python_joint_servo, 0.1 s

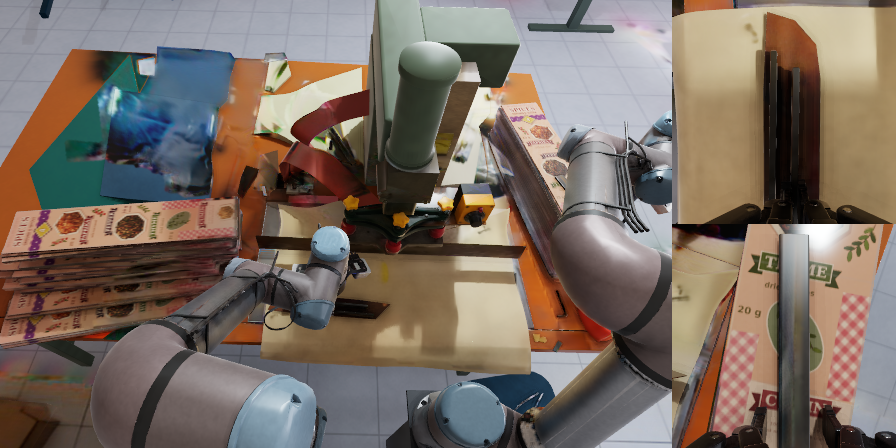R joints -118 -110 -88 -73 89 134, 474 -648 177, -3 -1 -100, 31 -95 0, 48. L joints -104 -84 -143 -43 90 81, 286 31 33, 1 0 -100, 100 -7 1, 6. Camera -124 19 1043, 54 0 -84, 2 -100 1
right.servo_j([-2.062, -1.912, -1.534, -1.280, 1.554, 2.345])
right.gripper.move(0.048)
left.servo_j([-1.815, -1.472, -2.487, -0.745, 1.578, 1.413])
left.gripper.move(0.006)

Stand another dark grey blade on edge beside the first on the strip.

right.servo_j([-2.060, -1.915, -1.531, -1.285, 1.551, 2.347])
right.gripper.move(0.008)
left.servo_j([-1.820, -1.482, -2.486, -0.746, 1.582, 1.408])
left.gripper.move(0.021)
